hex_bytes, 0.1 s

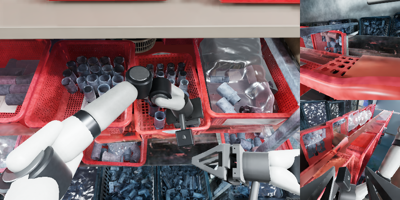R 116 464 160, -85 48 22, -51 -86 -9, 49. L 134 574 313, 43 90 -7, -90 43 2, 26. Camera 600, 0 81 58, 100 -1 0

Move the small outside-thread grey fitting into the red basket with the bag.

800800800800800800720800800800800800800FFF
